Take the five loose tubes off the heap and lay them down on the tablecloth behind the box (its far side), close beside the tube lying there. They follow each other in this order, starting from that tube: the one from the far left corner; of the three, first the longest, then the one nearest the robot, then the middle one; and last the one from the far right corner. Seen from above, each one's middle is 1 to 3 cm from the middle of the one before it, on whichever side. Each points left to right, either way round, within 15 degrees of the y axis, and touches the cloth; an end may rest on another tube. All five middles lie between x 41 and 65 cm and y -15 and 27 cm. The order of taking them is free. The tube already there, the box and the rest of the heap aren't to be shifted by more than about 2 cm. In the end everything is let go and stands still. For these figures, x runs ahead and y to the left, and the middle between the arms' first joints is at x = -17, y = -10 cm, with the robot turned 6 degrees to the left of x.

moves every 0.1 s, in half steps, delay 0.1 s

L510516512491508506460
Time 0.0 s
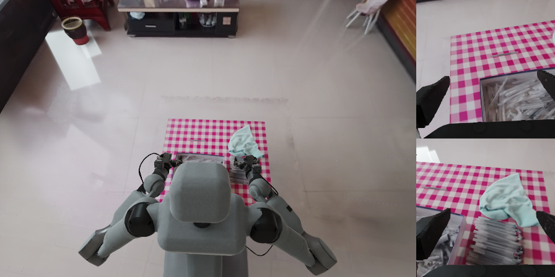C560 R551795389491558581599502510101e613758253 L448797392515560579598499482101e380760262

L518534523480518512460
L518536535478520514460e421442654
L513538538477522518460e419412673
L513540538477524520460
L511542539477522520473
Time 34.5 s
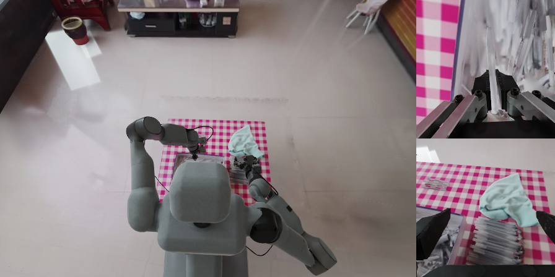C560 R551795389491558581599502510101e613758253 L477842403500600500519500402008e429696371

L497498496e506494501
L496498503
L499496504
L499498504
hold
hold
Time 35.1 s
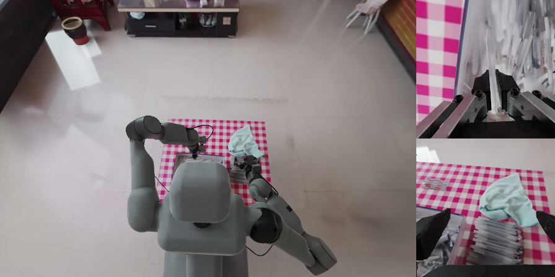C560 R551795389491558581599502510101e613758253 L477841403500600500519500402008e429693371

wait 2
L500496524504504499493
L502494546510506498493
L503494566516508499493
L504498570516512499493
L503502562514510498493
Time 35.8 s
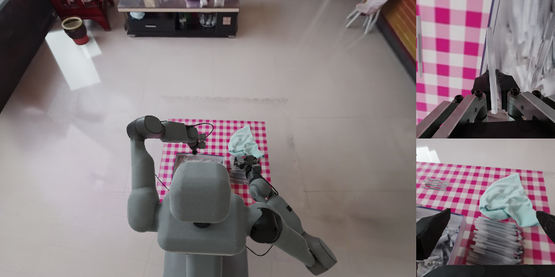C560 R551795389491558581599502510101e613758253 L477840411501600506515506401008e430693371

L500508561514508498493
L502510567514510500493
L504510568514512500493
L504512568514510500493e490540502
L500516569516510497493e484548501
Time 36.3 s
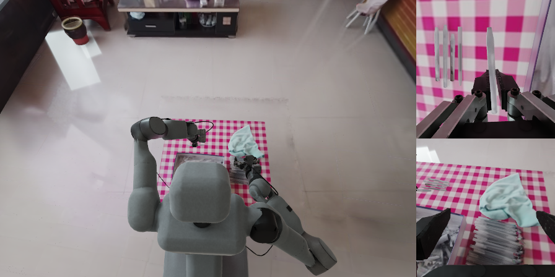C560 R551795389491558581599502510101e613758253 L478841429504598520506519402008e433696372

L505518564513508496493
L502520567514510498493
L506522568516510497493e502554500
L501524563516510499493e495560497
L506532560513508496493
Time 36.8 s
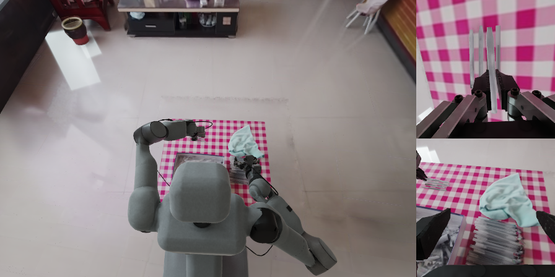C560 R551795389491558581599502510101e613758253 L478845449508594534495535406008e433709372

L505534562513508496493
L504534556514508498493
L500524535510506500493
L500526522504504501493e503548491
L505528519504504499493e504554489
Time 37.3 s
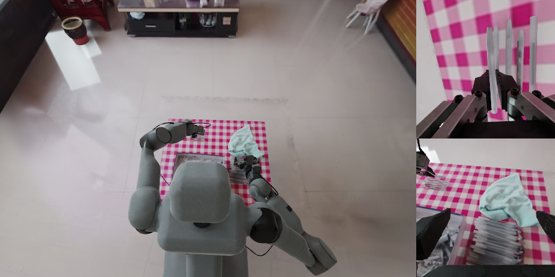C560 R551795389491558581599502510101e613758253 L479852461512590543489544411008e436721371

L507530517
L504524513
L506518513502502500493
L504514510
L503516506502502500493
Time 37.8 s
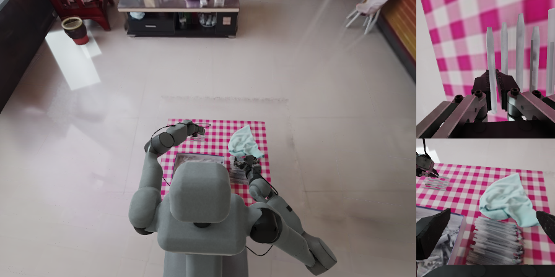C560 R551795389491558581599502510101e613758253 L479857466514588545488546412008e439731369

L505512503e499524492
L504514501e501526492
L505516503
L503512504
L506506499500500500514
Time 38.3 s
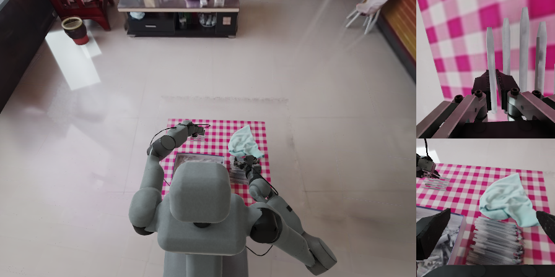C560 R551795389491558581599502510101e613758253 L479859467514588545487547413008e441736368

L504504497500500500507
L504502497
L506502497
L506502497
L504502497
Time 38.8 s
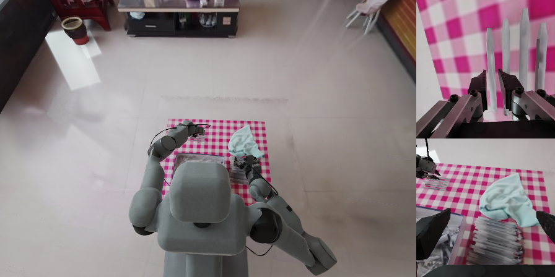C560 R551795389491558581599502510101e613758253 L479860467514588545488547413015e441737367

L504502497
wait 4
L500488502
L500474502
L502454487498508502505
L507444468496518503505
